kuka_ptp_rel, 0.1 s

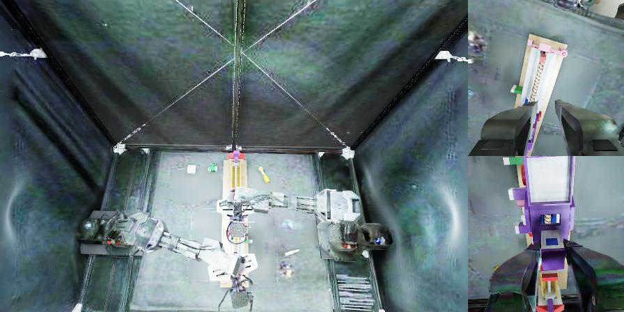R joints -8 18 -17 1 85 -97, 58 -10 200, -2 0 -100, -2 100 0, 22. L joints -19 31 -49 2 107 55, -138 4 244, 4 -1 -100, -28 96 -2, 21. Camera -208 17 1216, 45 -1 -89, 2 -100 2

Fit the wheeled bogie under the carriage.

R: PTP_REL {A1 0.00, A2 0.03, A3 0.32, A4 -0.01, A5 -0.36, A6 0.00}
R: GRIP(0.0)
L: GRIP(20.6)
